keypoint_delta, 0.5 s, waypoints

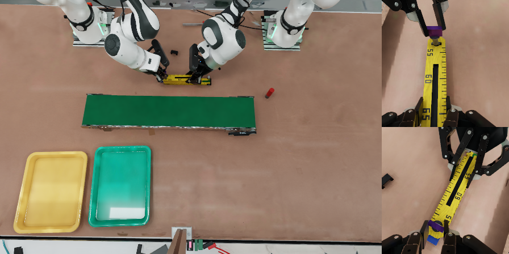R -117 954 586, 42 88 23, 43 3 -90, 26. L -3 1001 590, -58 81 -1, 0 0 100, 35. Camera 1036, 1 95 32, 100 -1 0

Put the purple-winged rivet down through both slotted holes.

R501494499507502479486500526 L498507499502502467502502536
